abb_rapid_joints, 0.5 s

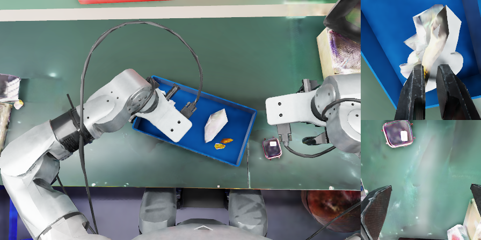R joints -62 -75 61 -23 6 46 77, 240 -201 101, -4 0 -100, 100 6 -4, 81. L joints -67 56 -68 -11 4 13 -74, 262 78 59, -2 -21 -98, -74 66 -13, 9. Camera 148 7 700, 14 6 -99, 1 -100 -6
T_ROB_R: MoveAbsJ [-62.0,-75.3,61.1,-23.2,6.0,45.7,77.2], vmax, fine, tool0;
T_ROB_R: g_MoveTo 81.1;
T_ROB_L: MoveAbsJ [-67.0,55.8,-67.9,-10.7,4.1,12.7,-74.0], vmax, fine, tool0;
T_ROB_L: g_MoveTo 8.7;

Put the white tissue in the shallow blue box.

T_ROB_R: g_MoveTo 82.2;
T_ROB_L: MoveAbsJ [-65.4,54.1,-69.9,-8.8,6.8,11.5,-70.7], vmax, fine, tool0;
T_ROB_L: g_MoveTo 55.7;
